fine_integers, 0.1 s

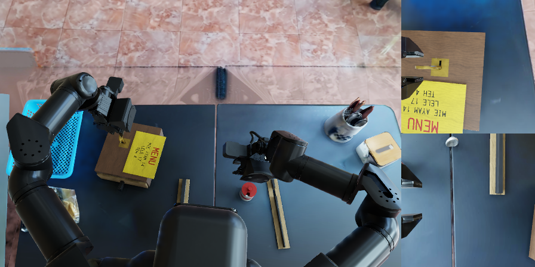R 400 -117 145, -1 38 -92, 100 3 0, 31. L 486 336 199, 0 0 -100, -9 -100 0, 25. Camera 40 -1 1257, 40 2 -92, 8 -100 1
39963,-11678,14485,-19683,-20361,-3907,3116,48607,33555,19899,-31368,1447,51,2528

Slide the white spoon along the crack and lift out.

36954,-10473,13013,-19003,-20673,-3889,3202,48509,33474,19879,-31370,1503,81,2546
